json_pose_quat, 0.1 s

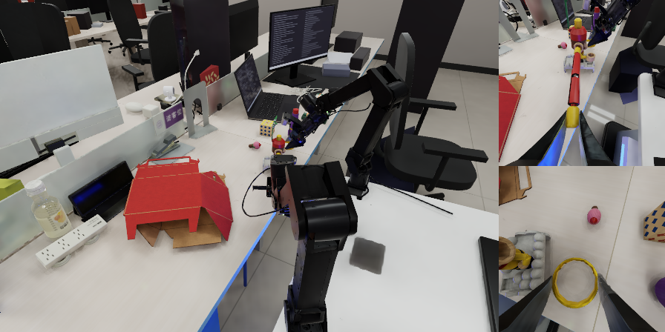R 301 -365 59, 58 26 -77, 33 -94 -7, 63. L 213 -62 97, 37 -79 -50, -91 -42 -1, 16. Camera -26 613 688, 37 -72 -59, -89 -46 0
{"right": {"position": [0.301, -0.365, 0.059], "rotation": [0.089, -0.929, -0.149, -0.326], "gripper": 0.063}, "left": {"position": [0.213, -0.062, 0.097], "rotation": [0.269, 0.727, -0.467, 0.424], "gripper": 0.016}}

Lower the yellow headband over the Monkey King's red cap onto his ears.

{"right": {"position": [0.249, -0.332, 0.098], "rotation": [0.196, -0.908, -0.138, -0.344], "gripper": 0.021}, "left": {"position": [0.213, -0.062, 0.098], "gripper": 0.000}}
